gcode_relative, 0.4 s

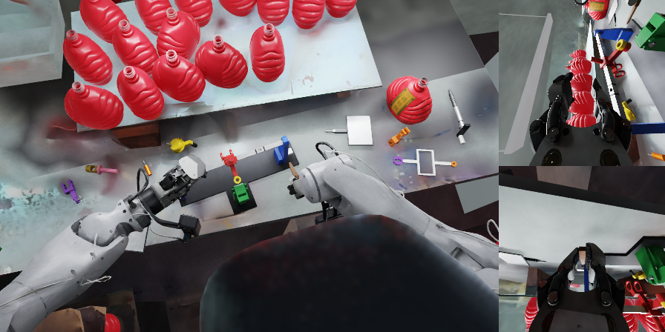R 401 -168 40, 23 3 -97, -12 99 0, 12. L 460 70 192, 39 -92 -6, -8 3 -100, 31. Camera 163 35 1042, 31 -8 -95, -26 -97 0

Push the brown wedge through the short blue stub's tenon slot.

T1 G91 G1 X2.6 Y0.8 Z0.5 A0.1 B-0.1 C0.0 S0.0
T2 G91 G1 X0.0 Y0.0 Z0.0 A0.0 B0.0 C0.0 S32.2
